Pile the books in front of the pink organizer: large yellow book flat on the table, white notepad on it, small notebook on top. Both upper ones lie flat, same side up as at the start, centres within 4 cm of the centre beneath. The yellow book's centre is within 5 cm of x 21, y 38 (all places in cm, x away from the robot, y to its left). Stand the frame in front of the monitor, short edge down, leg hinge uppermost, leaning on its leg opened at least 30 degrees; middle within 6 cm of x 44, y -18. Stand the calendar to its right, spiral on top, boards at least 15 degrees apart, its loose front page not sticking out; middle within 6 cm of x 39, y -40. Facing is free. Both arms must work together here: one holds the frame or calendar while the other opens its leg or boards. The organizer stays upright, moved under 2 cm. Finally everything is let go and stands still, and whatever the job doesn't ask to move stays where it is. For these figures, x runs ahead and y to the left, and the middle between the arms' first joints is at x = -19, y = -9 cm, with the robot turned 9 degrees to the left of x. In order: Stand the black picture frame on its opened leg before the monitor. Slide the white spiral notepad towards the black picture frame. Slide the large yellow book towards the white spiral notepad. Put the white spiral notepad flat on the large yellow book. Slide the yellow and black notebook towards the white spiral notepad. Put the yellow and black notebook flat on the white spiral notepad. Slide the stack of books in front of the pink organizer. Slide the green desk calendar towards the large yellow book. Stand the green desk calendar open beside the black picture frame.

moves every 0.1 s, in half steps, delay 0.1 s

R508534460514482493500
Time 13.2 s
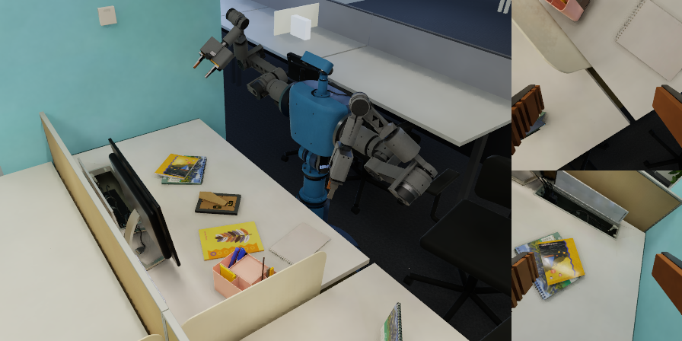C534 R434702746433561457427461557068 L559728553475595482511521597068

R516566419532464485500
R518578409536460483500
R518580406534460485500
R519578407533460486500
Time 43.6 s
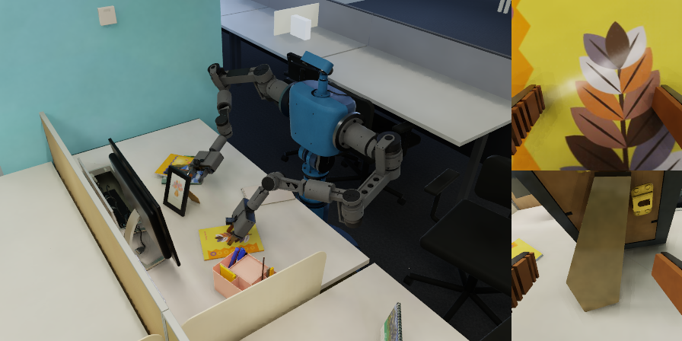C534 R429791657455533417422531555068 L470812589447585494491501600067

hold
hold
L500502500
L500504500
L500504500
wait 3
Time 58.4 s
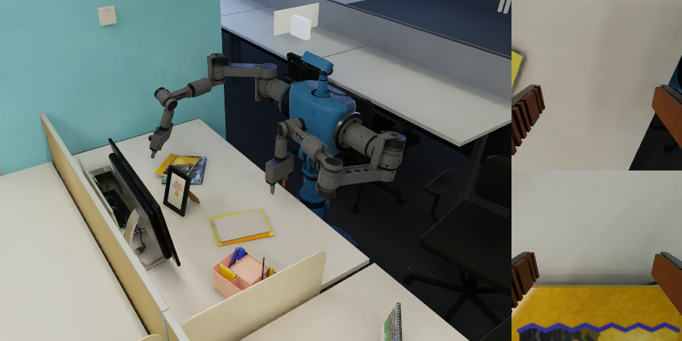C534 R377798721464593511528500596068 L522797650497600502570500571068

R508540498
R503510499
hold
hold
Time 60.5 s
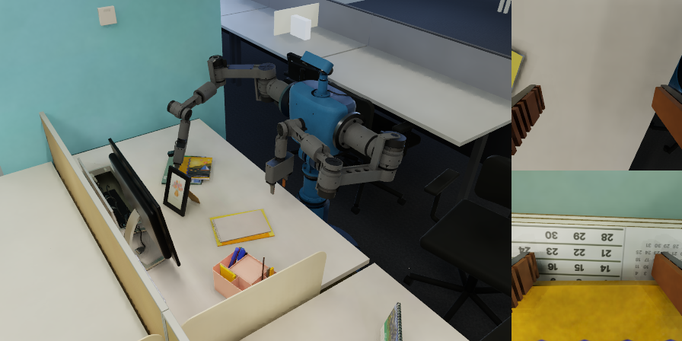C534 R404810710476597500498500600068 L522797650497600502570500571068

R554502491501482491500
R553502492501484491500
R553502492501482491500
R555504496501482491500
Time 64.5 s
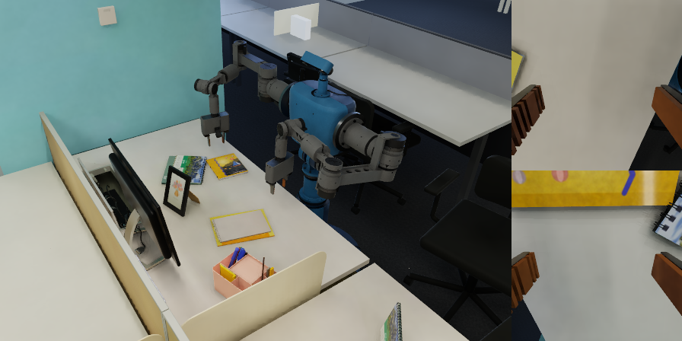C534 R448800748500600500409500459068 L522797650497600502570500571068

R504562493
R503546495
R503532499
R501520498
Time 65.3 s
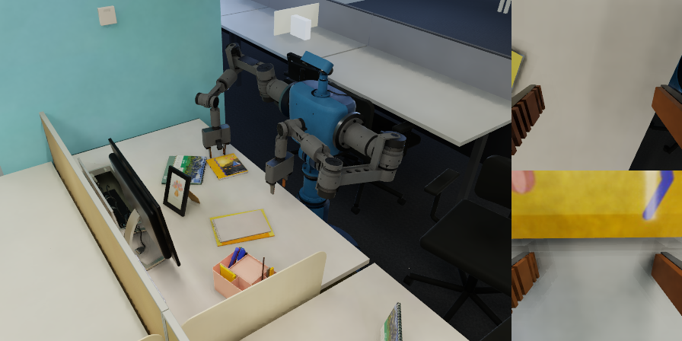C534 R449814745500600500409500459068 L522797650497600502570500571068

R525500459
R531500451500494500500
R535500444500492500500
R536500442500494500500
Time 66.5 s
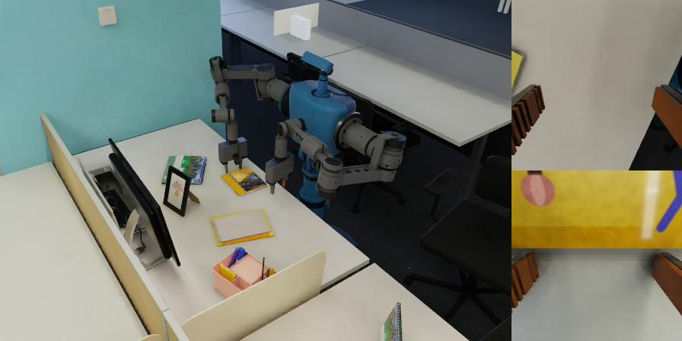C534 R472814710500600500414500448068 L522797650497600502570500571068

R544500445500492500500
R545500448500494500500
R543500450500494500500
R539500456500494500500
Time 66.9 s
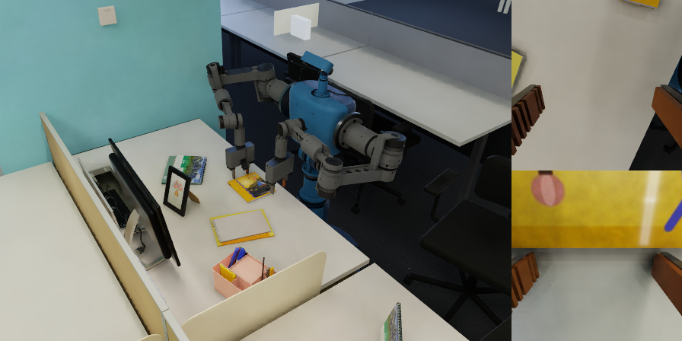C534 R481814699500600500417500445068 L522797650497600502570500571068

R533500462500494500500
R519500479
R506500494
hold
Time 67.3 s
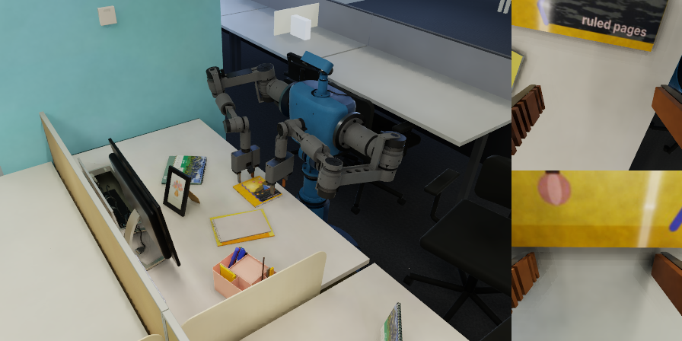C534 R487814692500600499419500442068 L522797650497600502570500571068

hold
R498500499 L484528494502514501500
L470558487503526502500
R497500501498502499500 L473562489503522502500
R496500499 L478556493503518502500
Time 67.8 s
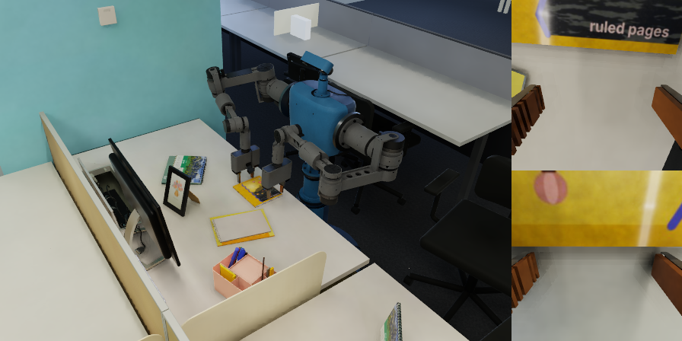C534 R486814692500600499418499442068 L518805648496600504579501562068

R495500497 L491544496502510501500
R497500498 L498532499
R497500498 L499520502
R497500498498500499500 L499512502
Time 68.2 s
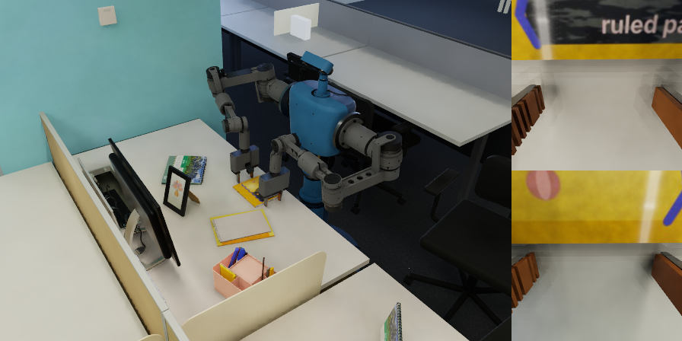C534 R485814692500600499418500443068 L516814647496600505582501557068

R501500496 L496504507
R503500492 L492500512
R506500492 L491500513
R506500492 L491500513
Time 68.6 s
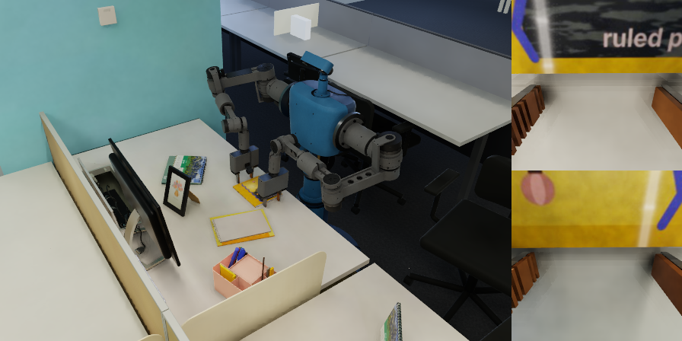C534 R485814691501600499418500443068 L515815649496600505582500557068

R503500495 L494500508
L498500506
L499500504
R501500496
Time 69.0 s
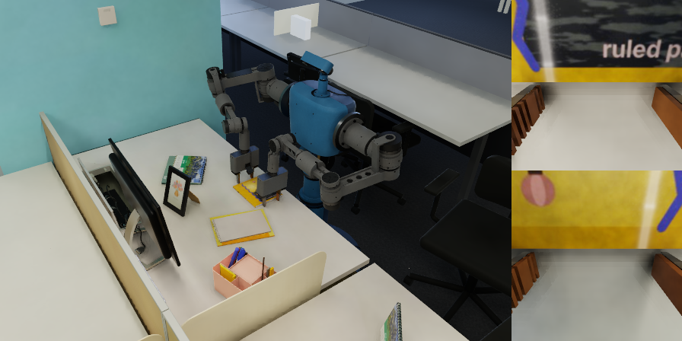C534 R486814691500600499418500443068 L515815649497600504582500557068

R501500496 L498500503
L498500503
L498500503
L498500503
R502482497 L498482503
R502466497 L497464505
R500462493 L494462501
R499462490 L497464498
R498474467495506497500 L487476472500504500500
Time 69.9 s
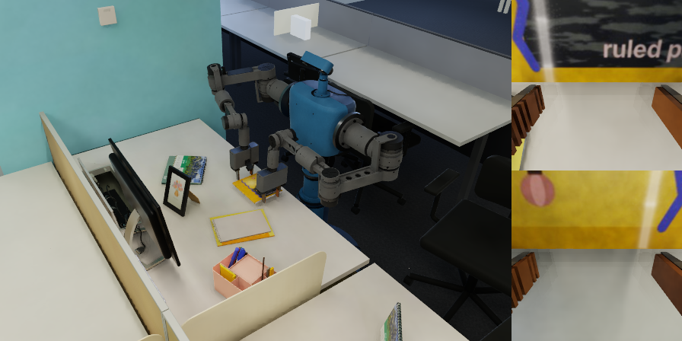C534 R485808691500600500418500443068 L514808649497600504582500557068

R494488445493510496500 L477486448500506500500
R490496428492510494500 L472494431500508500500
R490500418489512495500 L468500418500510500500
R489502416489514495500 L468504416500510500500
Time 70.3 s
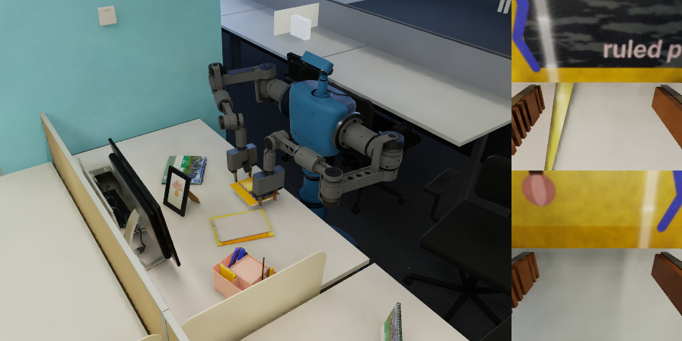C534 R483806679503600495415500448068 L510806636498600503585501552068

R489504416490512493500 L468504416500510500500
R492504415490512493500 L468502416500510500500
R492502415489512495500 L469502417500510500500
R489502416491512496500 L468504418500510500500
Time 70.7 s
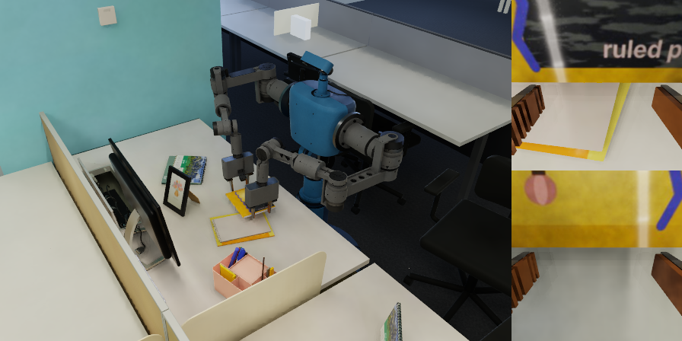C534 R480807662506599488410500456068 L503806616498600502590501544068

R490502414491512496500 L468504418500510500500
R489502413489514495500 L468502418500510500500
R492502415489512495500 L468502418500510500500
R489502413489514495500 L468504418500510500500
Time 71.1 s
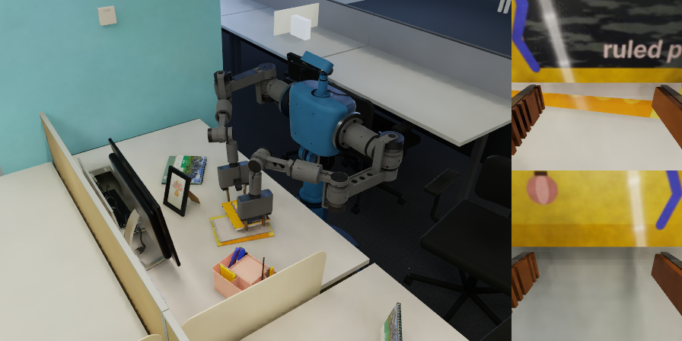C534 R477808644507598480407500463068 L496806596499600501593501537068

R492502412489512495500 L469504421500510500500
R499500451494508498500 L482502459
R504500486
R501498496 L500500507
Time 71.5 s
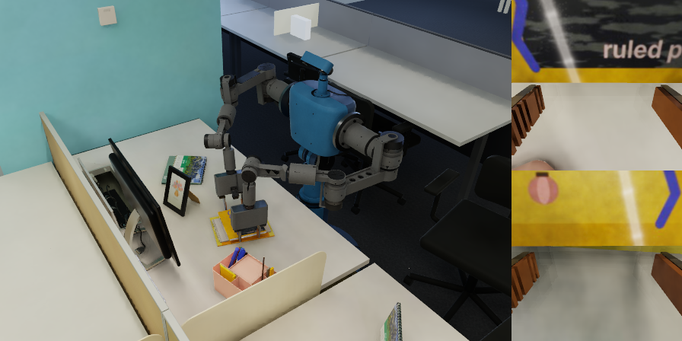C534 R475808631508597475405499469068 L492807583499600500595501532068

R501498496 L500500507
R501498496 L500500507
R501498496 L498500506
R501498496 L498502506
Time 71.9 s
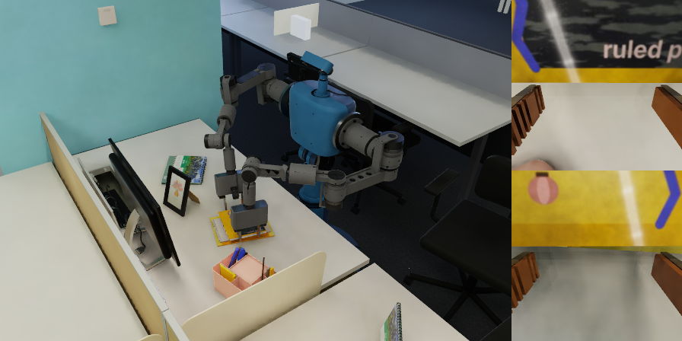C534 R476808631508597475405499469068 L492807583499600500595501532068

R501498496 L500502507
R501498496 L500500507
R500506493 L497506508
R501512491 L497514508
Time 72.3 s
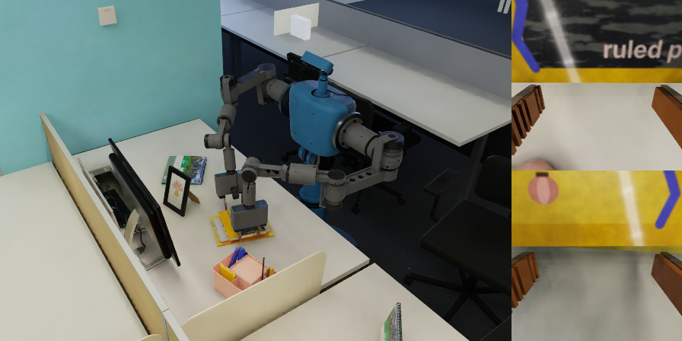C534 R476809631508597475405499469068 L492807583499600500595501532068

R503514492 L498518511
R503514492 L498518511
R500506500 L501510503
R497498508 L503502495
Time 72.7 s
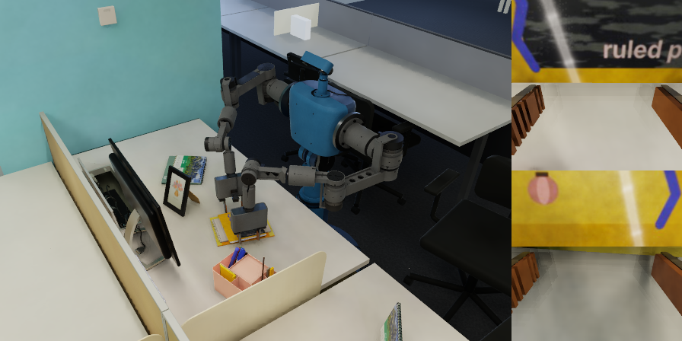C534 R476812631507597476405499469068 L492810583499600500595501532068

R494498513 L505500489
R492498516 L506500484
R496498509 L503498492
R496500502
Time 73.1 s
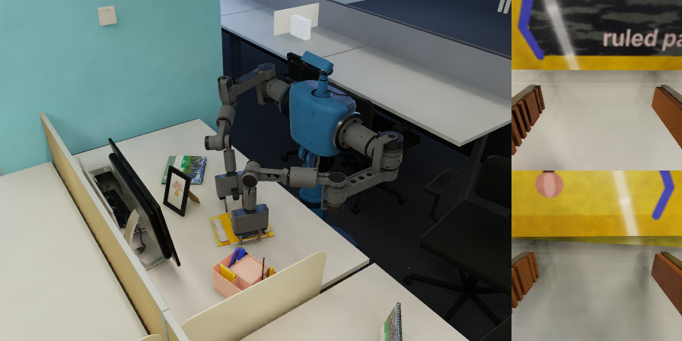C534 R476811633508596474405500470068 L492810582499600501595500531068

hold
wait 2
R491468510500502500500 L501470498
R485438522500506500500 L504442498503502499500
R461448544499522497500 L502450533511502502500
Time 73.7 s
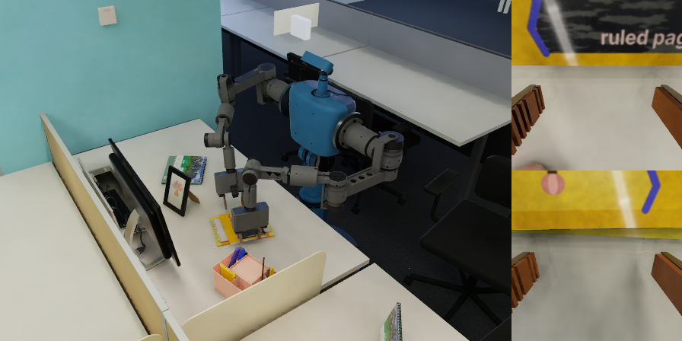C534 R475807634508596474404500471068 L493806582499600502595500531068

R437466561499536497500 L496464570518502505500
R418480575501546498500 L495476598524504507500
R405488583501554498500 L495486615529504507500
R404490582500554500500 L496488620529504507500
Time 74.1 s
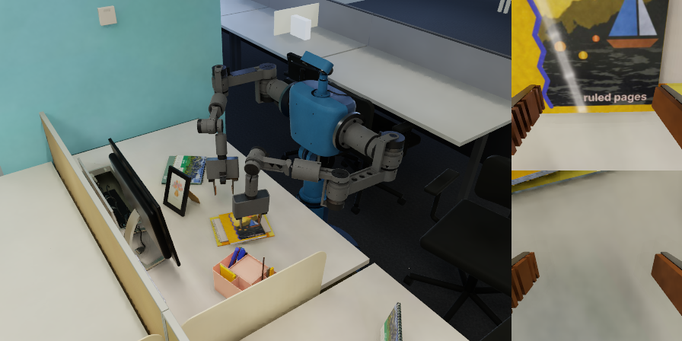C534 R461800648502596473400502501068 L492799599496598518596499529068

R402492581500554500500 L496488620529504507500
R400492580500554500500 L496488620529504507500
R399492579499554502500 L496486620529502507500
R395494577499556504500 L496486620529502510500
